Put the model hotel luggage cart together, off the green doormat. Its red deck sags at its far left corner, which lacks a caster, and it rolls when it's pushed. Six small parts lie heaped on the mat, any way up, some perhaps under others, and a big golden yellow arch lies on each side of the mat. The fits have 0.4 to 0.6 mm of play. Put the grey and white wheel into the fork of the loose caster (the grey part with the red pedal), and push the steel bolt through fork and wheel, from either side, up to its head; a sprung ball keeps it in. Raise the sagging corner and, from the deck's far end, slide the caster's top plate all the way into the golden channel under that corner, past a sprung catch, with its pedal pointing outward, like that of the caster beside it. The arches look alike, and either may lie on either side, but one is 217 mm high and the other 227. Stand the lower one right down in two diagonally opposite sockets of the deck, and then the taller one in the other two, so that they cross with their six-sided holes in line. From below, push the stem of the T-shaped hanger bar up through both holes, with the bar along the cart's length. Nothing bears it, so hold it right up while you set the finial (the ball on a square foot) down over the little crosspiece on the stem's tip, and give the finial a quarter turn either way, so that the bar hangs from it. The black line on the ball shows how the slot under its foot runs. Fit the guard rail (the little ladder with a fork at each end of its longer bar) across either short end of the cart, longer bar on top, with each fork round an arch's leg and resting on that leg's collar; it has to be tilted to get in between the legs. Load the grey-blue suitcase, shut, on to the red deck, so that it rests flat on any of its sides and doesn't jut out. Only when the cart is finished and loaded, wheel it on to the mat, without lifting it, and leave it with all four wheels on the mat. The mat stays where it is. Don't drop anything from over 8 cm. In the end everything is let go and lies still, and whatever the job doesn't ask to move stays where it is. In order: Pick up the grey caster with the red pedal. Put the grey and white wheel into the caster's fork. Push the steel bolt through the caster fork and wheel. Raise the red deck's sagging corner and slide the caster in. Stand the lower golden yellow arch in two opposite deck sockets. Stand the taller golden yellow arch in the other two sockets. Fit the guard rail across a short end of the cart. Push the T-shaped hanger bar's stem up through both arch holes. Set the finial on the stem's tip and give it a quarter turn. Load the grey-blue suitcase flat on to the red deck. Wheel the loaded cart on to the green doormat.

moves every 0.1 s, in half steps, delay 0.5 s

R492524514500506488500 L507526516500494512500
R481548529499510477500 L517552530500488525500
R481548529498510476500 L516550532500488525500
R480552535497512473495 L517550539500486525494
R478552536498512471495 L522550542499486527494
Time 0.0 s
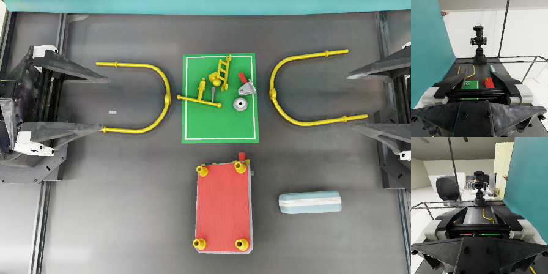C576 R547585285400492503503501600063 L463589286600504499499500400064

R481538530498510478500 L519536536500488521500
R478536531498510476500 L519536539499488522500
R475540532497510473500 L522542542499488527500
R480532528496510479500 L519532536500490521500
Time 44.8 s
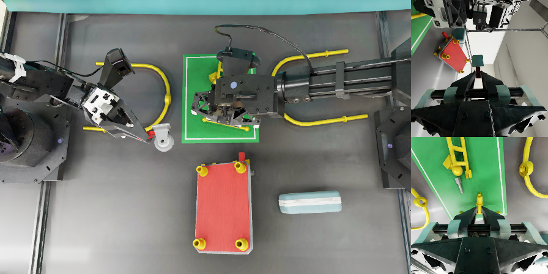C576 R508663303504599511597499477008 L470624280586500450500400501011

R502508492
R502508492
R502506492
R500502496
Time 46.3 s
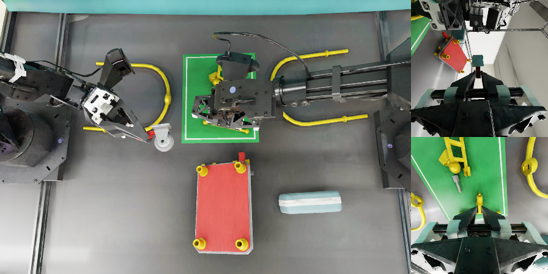C576 R508665302504599511598498478019 L470624280586500450500400501011

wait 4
R499482497
R497462494
R497446494
R493434492
R492448493
R494466494
R498480496
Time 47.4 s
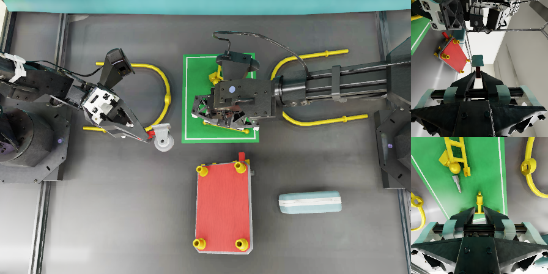C576 R509664302506599511598496478019 L470624280587500450500400501011

R497480498
R495482497
R495482497
R497488498
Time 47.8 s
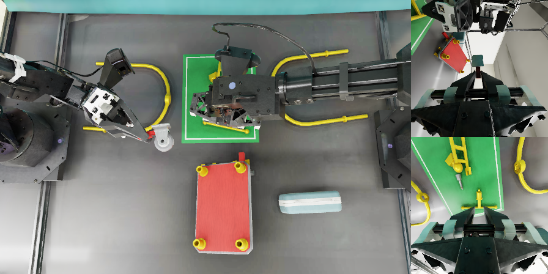C576 R508658301507599511597496478019 L470624280587500450500400501011

R498492499
R499496502
hold
hold
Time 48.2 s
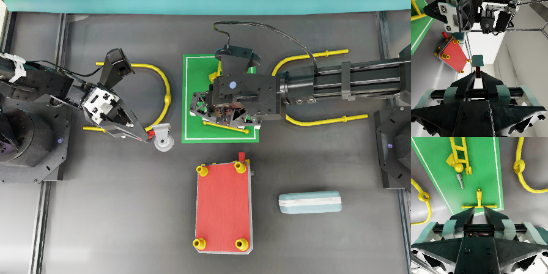C576 R508657301506599511598497478019 L470624280587500450500400501011

hold
R501516503498500503500
R503530506
R508538509496500502500
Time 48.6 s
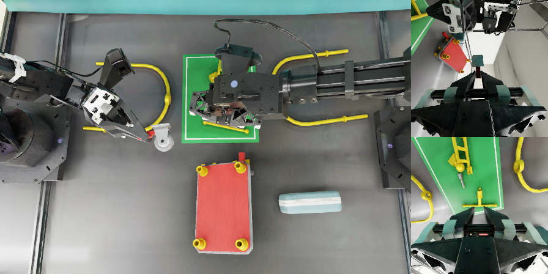C576 R508656301505599511598498478019 L470624280587500450500400501011

R513534510
R515534511
R515536511498502495500
R516538509498502495500
R516542509498502495500
R517542507498502492500
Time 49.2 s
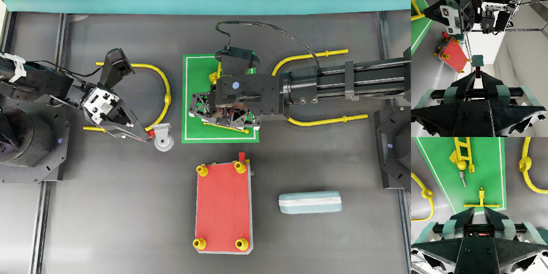C576 R507658301501599510598502479019 L470624280587500450500400501011

R516542509498502492500
R517538507499502493500
R516530509498504495500
R517528507499502493500
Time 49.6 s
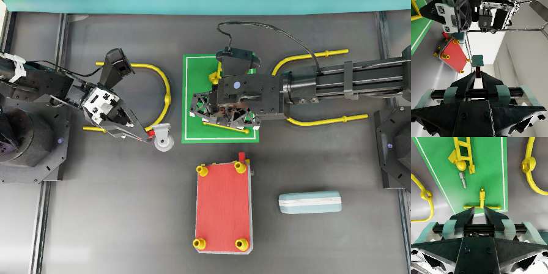C576 R506660301499600510598503479019 L470624280587500450500400501011

R517526507499502493500
R517526507499502493500
R517524507499502493500
R515518506498502495500
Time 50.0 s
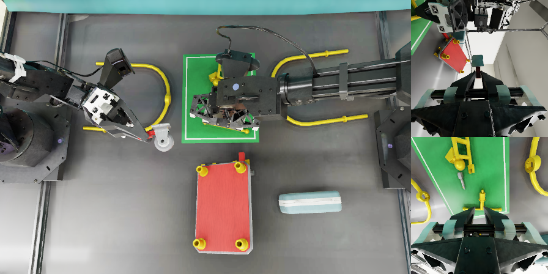C576 R506663301499600509598503480019 L470624280587500450500400501011

R509512505
R503506502
hold
hold
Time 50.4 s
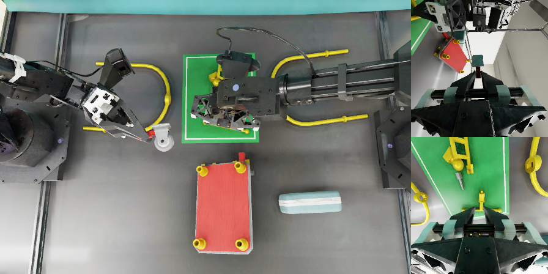C576 R507665302501600509598501479019 L470624280587500450500400501011

hold
hold
hold
hold
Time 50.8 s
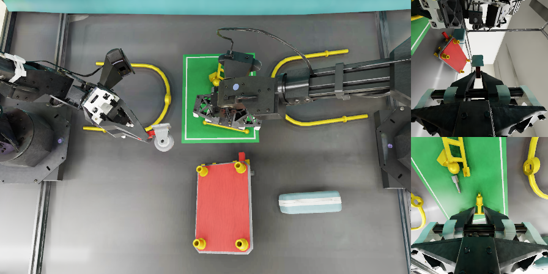C576 R508666302502600509598500478019 L470624280587500450500400501011

R500500500501500498480
R500500500501500498480
R498498499500500500492
R497498501502500501493
R498498499500500500493
R497498501500500500493
hold
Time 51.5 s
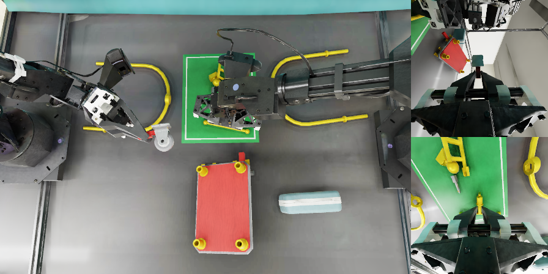C576 R509666302502600509598499478007 L470624280587500450500400501011

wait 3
R498468499
R501438498
R497454498
R489476499
R490494497
R494502499
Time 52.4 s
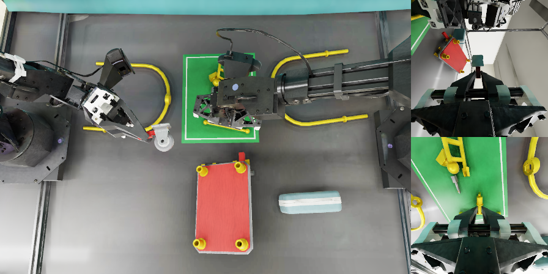C576 R509666302504600509598498478007 L470624280587500450500400501011

R494506499
R497512498
R501516498
R501518498
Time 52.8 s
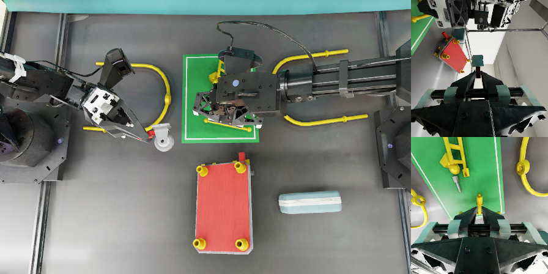C576 R509662302504600508597498478007 L470624280587500450500400501011

R503518499
R505514498
R506508497
R506506497
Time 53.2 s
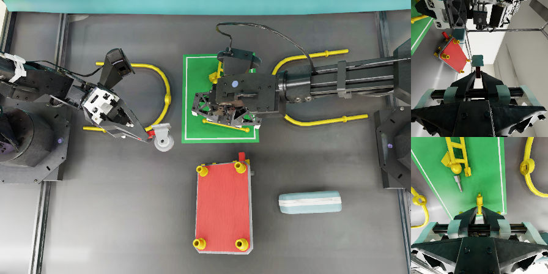C576 R508663302503600509598499478007 L470624280587500450500400501011

R508506498
R508504498
R508504498
R504500498
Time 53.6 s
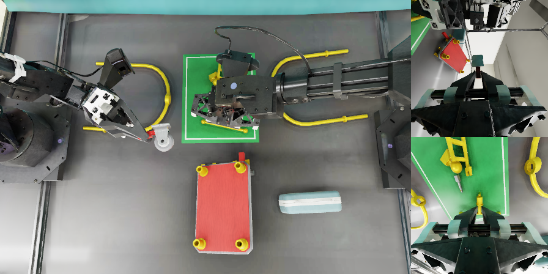C576 R507665302502600509598500478007 L470624280587500450500400501011

hold
hold
hold
R499498497500498500514
R500500500500500500513
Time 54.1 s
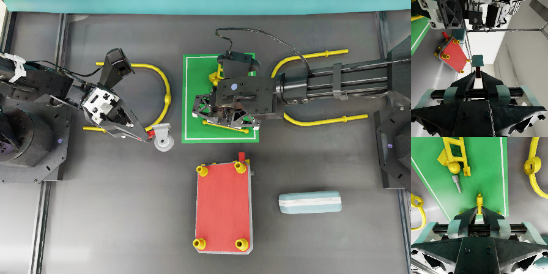C576 R508666302503600509598499478007 L470624280587500450500400501011

R500500500500500500510
hold
hold
hold
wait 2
